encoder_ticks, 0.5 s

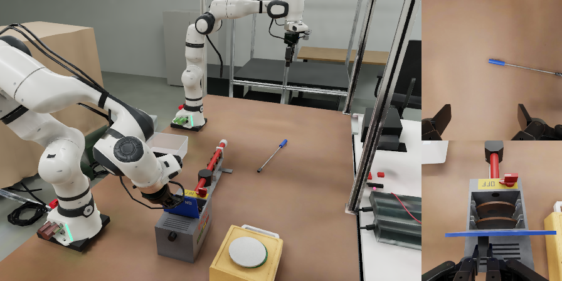R joints 30 -30 -41 -156 14 127 -110, 357 -488 227, -4 54 -84, 100 7 0, 15. L joints 9 5 -12 -84 2 90 0, 584 517 483, 1 0 -100, -2 -100 -1, 90. Camera 767 -1175 890, -31 83 -47, 94 35 0
2390,1705,1577,272,2209,3491,801,15,2155,2108,1910,1094,2071,3074,2043,90

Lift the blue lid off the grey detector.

2419,1738,1495,290,2252,3474,712,0,2155,2108,1910,1094,2071,3074,2043,90
